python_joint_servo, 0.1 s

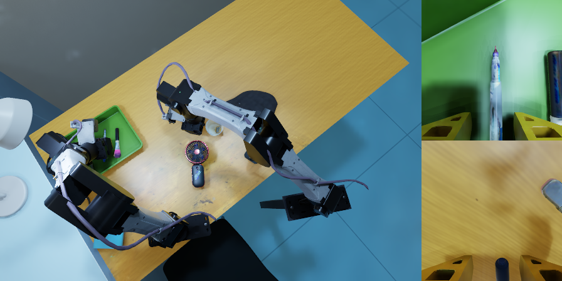R joints 46 149 133 -79 4 -21, 340 109 13, 0 -10 -100, 92 -39 3, 32. L joints 44 111 64 -26 27 44, 334 450 18, 50 -13 -86, -9 -99 10, 28. Camera 48 107 868, 25 -4 -97, -18 -98 -1
right.servo_j([0.804, 2.598, 2.322, -1.373, 0.069, -0.361])
right.gripper.move(0.032)
left.servo_j([0.763, 1.941, 1.118, -0.448, 0.464, 0.762])
left.gripper.move(0.028)

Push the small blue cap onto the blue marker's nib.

right.gripper.move(0.031)
left.gripper.move(0.029)
